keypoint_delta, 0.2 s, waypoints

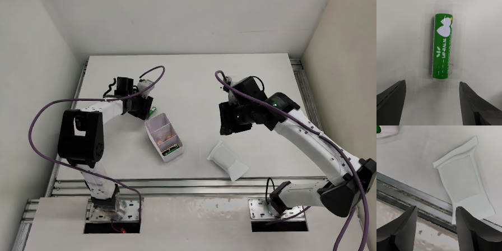R 125 708 396, -37 84 39, 91 23 35, 38. L -211 882 584, 31 79 53, 87 0 -50, 50. Camera 939, -1 86 50, 100 1 0

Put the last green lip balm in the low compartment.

R521514485513508498506504493 L503500503502497501511498499
